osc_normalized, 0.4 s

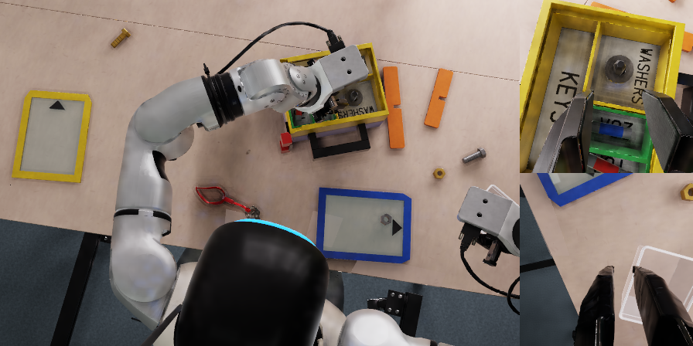R 215 -287 99, 3 26 -97, 99 -16 -1, 15. L 363 -25 91, 39 -46 -80, -76 -65 0, 35. Camera 56 7 920, 17 6 -98, 30 -95 0

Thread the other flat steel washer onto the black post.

[0.000, 0.000, 0.000, 0.000, 0.000, 0.000, 0.63, -0.235, 0.264, -0.026, -0.102, -0.021, -0.260, 0.17]
